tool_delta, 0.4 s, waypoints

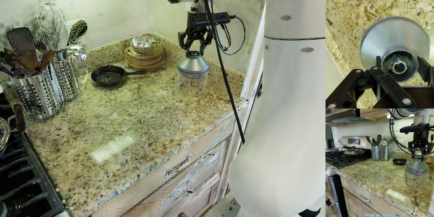R 126 412 853, 1 100 1, -95 1 -31, 57. Camera 580, 0 63 78, 100 0 0

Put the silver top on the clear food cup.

R500500500499501500521
